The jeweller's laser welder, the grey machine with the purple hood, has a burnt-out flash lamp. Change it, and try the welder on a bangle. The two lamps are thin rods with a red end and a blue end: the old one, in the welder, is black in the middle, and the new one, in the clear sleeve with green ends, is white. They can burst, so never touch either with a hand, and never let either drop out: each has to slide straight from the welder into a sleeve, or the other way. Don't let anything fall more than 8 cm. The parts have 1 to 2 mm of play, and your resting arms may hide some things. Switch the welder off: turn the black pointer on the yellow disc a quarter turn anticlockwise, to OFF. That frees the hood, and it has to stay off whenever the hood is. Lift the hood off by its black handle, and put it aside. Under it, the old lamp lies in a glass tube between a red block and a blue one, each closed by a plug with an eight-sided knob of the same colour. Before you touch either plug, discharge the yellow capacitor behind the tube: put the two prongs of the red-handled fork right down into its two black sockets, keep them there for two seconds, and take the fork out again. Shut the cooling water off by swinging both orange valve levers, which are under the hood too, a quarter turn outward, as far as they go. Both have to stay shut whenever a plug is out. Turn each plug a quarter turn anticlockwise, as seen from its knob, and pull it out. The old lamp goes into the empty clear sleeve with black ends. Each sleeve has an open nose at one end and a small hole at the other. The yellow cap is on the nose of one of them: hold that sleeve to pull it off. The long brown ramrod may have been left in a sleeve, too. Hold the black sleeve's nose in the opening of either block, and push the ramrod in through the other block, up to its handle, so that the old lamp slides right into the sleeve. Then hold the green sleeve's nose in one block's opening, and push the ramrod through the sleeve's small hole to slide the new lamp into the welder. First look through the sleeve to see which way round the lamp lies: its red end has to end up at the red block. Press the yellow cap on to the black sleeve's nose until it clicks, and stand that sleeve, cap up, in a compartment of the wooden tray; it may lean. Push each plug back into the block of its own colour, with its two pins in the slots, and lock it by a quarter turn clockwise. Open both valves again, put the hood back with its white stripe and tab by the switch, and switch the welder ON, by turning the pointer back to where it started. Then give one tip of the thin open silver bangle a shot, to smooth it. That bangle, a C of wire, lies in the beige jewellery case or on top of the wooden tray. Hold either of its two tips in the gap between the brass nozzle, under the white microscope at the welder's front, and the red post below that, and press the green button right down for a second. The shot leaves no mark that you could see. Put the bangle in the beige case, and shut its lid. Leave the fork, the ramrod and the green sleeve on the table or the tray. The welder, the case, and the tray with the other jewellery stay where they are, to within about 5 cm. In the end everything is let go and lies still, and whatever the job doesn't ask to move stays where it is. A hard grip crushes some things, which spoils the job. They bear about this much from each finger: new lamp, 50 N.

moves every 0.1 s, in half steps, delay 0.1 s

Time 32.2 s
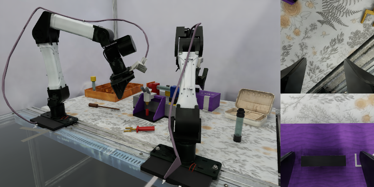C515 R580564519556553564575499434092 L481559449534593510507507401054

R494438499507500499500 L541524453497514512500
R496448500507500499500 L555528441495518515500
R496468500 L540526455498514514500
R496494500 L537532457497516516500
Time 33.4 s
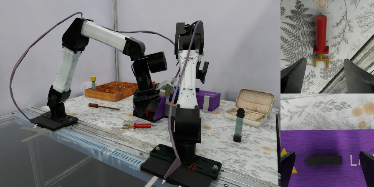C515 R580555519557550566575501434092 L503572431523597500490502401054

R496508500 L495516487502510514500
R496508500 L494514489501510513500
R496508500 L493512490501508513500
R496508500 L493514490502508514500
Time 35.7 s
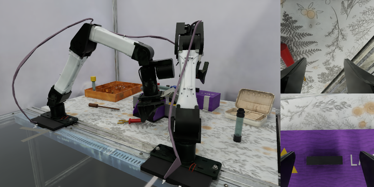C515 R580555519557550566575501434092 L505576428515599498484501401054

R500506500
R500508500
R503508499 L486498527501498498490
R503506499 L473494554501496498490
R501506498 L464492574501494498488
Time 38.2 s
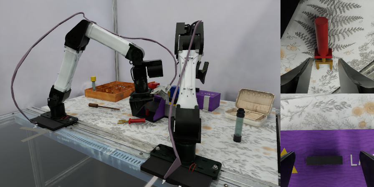C515 R580555519557550566575501434092 L495578447511599500488501401038

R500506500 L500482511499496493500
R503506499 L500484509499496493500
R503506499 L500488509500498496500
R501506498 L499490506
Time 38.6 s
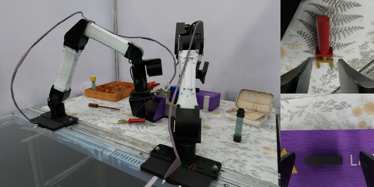C515 R580555519557550566575501434092 L495577447513599499488501401038

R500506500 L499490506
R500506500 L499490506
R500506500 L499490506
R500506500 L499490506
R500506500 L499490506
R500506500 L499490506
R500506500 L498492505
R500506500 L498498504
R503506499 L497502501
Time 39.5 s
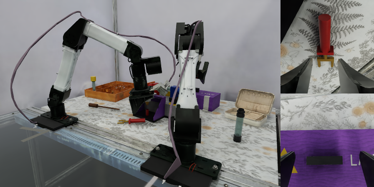C515 R580555519557550566575501434092 L495575447514599499489501401038

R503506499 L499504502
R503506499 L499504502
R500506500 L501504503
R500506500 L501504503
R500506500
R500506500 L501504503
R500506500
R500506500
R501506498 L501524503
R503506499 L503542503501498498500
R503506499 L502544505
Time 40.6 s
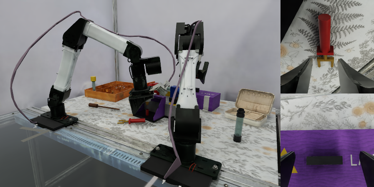C515 R580555519557550566575501434092 L495576448515599499489501401037

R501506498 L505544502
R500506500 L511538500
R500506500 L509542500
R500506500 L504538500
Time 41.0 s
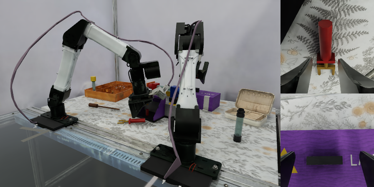C515 R580555519557550566575501434092 L495581448516599498489500401037

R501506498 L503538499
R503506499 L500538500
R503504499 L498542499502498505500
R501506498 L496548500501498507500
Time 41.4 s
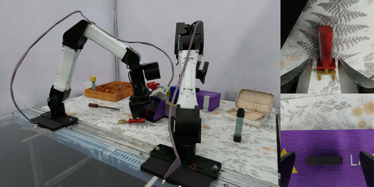C515 R580555519557550566575501434092 L496582448519598498489500401037

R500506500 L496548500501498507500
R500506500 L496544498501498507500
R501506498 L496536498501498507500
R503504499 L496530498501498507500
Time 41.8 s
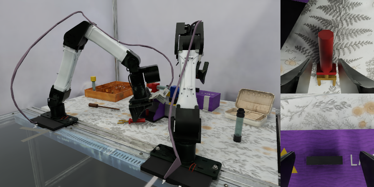C515 R580555519557550565575501434092 L496585448518598498489500401037

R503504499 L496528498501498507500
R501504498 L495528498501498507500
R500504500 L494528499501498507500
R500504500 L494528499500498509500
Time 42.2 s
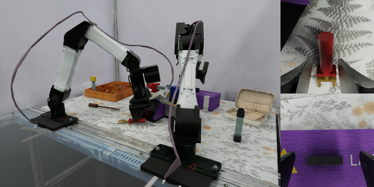C515 R580555519557550565575501434092 L496586448519598498489500401037

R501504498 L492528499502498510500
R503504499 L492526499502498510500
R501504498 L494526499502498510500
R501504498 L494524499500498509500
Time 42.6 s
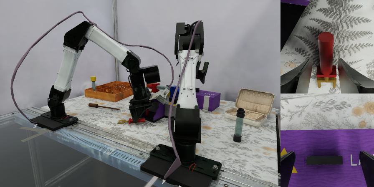C515 R580555519557550565575501434092 L496586448519598498489500401037

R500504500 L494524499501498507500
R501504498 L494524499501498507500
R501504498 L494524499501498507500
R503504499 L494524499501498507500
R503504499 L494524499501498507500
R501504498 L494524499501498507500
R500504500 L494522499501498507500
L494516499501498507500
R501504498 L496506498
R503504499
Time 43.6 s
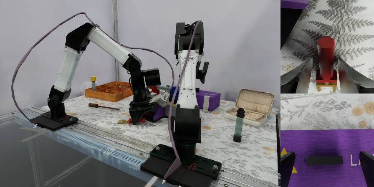C515 R580555519557550565575501434092 L496589448516599499489500401037

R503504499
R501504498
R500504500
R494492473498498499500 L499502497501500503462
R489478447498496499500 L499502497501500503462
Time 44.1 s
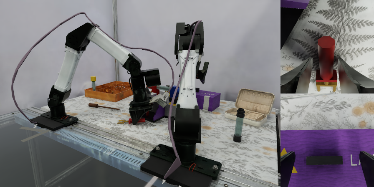C515 R580555519557550565575501434092 L496589448516599499490500401031

R483466422498494499500 L499502497502502501475
R477430415505490498500 L498480499500502500484
R475398420514488498500 L497460501500502500484
R476398423514486498500 L496442500501500498484
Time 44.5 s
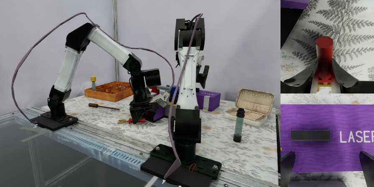C515 R577558507556555562575498434092 L495589448515599499490500401016

R476420421510484498500 L497430501503500493490
R478444418504484500500 L497424503504500486490
R480458412499484502500 L494418504504500482490
R482460408497482501500 L494418504503500479490
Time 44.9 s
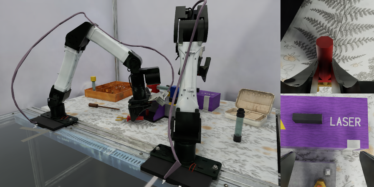C515 R573547495553553567578500438092 L494585449513599501491502400016

R481460406497482501500 L489428504503500479490
R478464402496482500500 L483442508504498482490
R476468402495480502500 L477432518507496475490
R476474402493480501500 L471422524510492469490
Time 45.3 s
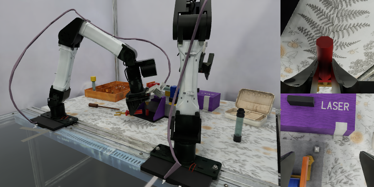C515 R571542482549553569581500442092 L492578448519598500490502401016

R477480400492480503500 L470414528513490462490
R477484400492480503500 L478408530514490458490
R475488399490478502500 L483412532513490456490
R475492399489476504500 L483416532515490456490
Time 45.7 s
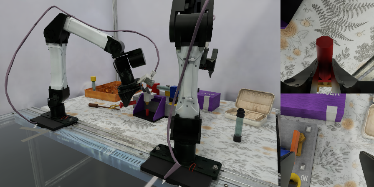C515 R569537468546554570584500446092 L485568452531595507495509401017

R474496398488474503500 L488422536515488456490
R474500398487474505500 L494422537515488456490
R471506399487472505500 L500422539516486455490
R474518398484468506500 L509424539516486455490
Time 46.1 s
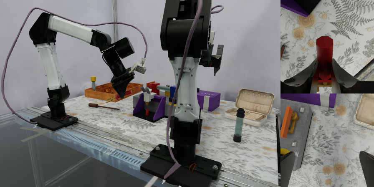C515 R568533453541556572587499451092 L481559457545588515502516401017

R477530400481466507500 L512424541516484455490
R478536402481464509500 L519426541514484454490
R469528462495454506500 L526420549517482448490
R459518517511446505500 L531414558518478445490
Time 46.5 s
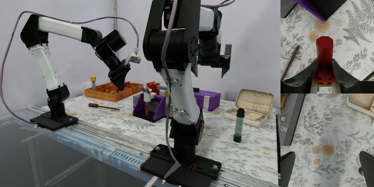C515 R569533438535561571590498457092 L481552462557579524511522403017

R451506564525438503500 L542406567519474438490
R457494586535436500500 L550402573521472435490
R464482594541438497500 L563404575521472435490
R468476595545440494500 L571406576521472435490
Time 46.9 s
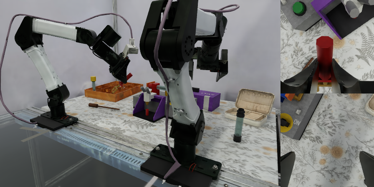C515 R564537443516558580597504478092 L485544470568564536526525407017

R473474574538452493500 L561418558518478447490
R472474566537454495500 L567420556515480448490
R470476566537452495500 L572426554516480450490
R471480559533456495500 L566434552514482454490
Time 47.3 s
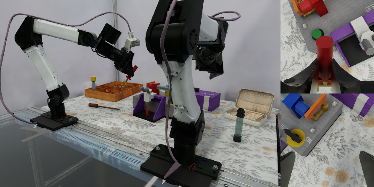C515 R562536453500547588600506497092 L493537478574547548542524412017

R469486558533454495500 L572434554515480452490
R468482556533454495500 L575428553514480449490
R466480555535454496500 L575424553514480449490
R466482555533454495500 L581420554515480448490
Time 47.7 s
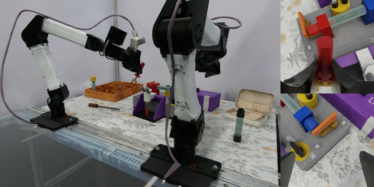C515 R560536461486537592599506512092 L502536484575535556552521417017

R465482552535454496500 L585408554514482445490
R465482554536452494500 L592396555514482440490
R467480540529460493500 L569394542512486449490
R467484533524466495500 L568398539511486450490
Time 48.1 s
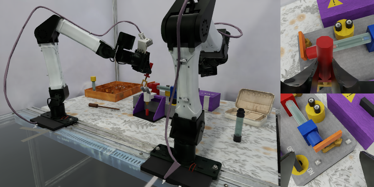C515 R559537469472528592596506527092 L514536491574524563561517423017

R472482529522468495500 L570408538511486452490
R474486534521468496500 L587418546511484452490
R477488527519472497500 L568430539509486460490
R479478517517478497500 L563436540509486465490
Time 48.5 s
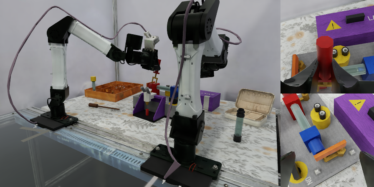C515 R558540474464524590593506536092 L526534496572513568567511427017

R481466507518482495500 L560430536509488465490
R480464504518484495500 L569426538508488462490
R481468503516486494500 L560436536509490467490
R481470503513486495500 L538440528509492471490
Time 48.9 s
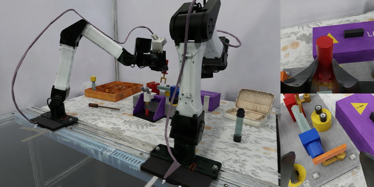C515 R557540475462522590592505538092 L536534501569507572572507431017

R482474501511486496500 L528444521508492473490
R482476501510486498500 L520444518507494475490
R483476499510486498500 L521446516507494475490
R483476499510488498500 L518452515506496476490
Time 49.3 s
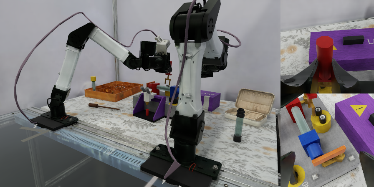C515 R557540475461521590592504539092 L540536503567504574574506433017

R483476499510488498500 L511450514505496478490
R483476499511488496500 L508450512507496479490
R483476499510488498500 L504448511507498479490
R483476499510488498500 L505450509507498479490
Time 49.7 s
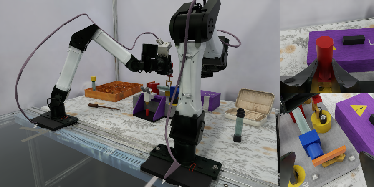C515 R557540475461521590592504539092 L542538504567504575574505433017

R483476499510488498500 L503456508506498481490
R483476499510488498500 L503456508506498481490
R483476499510488498500 L503456508506498481490
R485478500510488498500 L503456508506498481490
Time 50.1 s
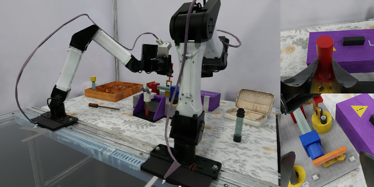C515 R557539475460520589592504540092 L542538504566503575575505434017

R489480500508492497500 L503456508506498481490
R493484501506494496500 L503456508506500481490
R497488501 L503456508505500480490
R497488501 L503456508505500480490
